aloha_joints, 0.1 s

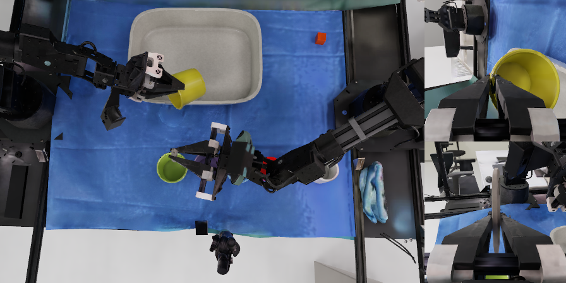R joints 31 16 24 57 -53 -41, -157 48 243, 18 98 -2, 98 -18 1, 7. L joints 3 -18 47 61 -8 27, -5 50 222, -6 -90 -44, -5 44 -89, 3. Camera -270 -28 896, 21 0 -98, 2 -100 0
[0.050, -0.319, 0.827, 1.060, -0.132, 0.473, 0.04, 0.538, 0.273, 0.415, 1.000, -0.922, -0.713, 0.09]

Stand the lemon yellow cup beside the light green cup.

[-0.086, -0.407, 0.872, 0.791, 0.074, 0.172, 0.00, 0.538, 0.273, 0.415, 1.000, -0.922, -0.713, 0.00]
